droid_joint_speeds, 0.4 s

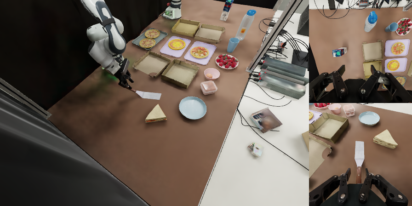R joints -28 -20 -9 -173 64 155 -121, 289 -685 110, 43 19 -88, 41 -91 0, 54. L joints -4 2 1 -91 0 89 -2, 549 510 447, -7 0 -100, -1 -100 1, 88. Camera 847 -1127 867, -35 43 -83, 83 55 -7

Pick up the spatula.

[0.03, 0.15, -0.12, 0.03, 0.21, 0.01, -0.32, 0.39, 0.00, 0.00, 0.00, 0.00, 0.00, 0.00, 0.00, 0.00]
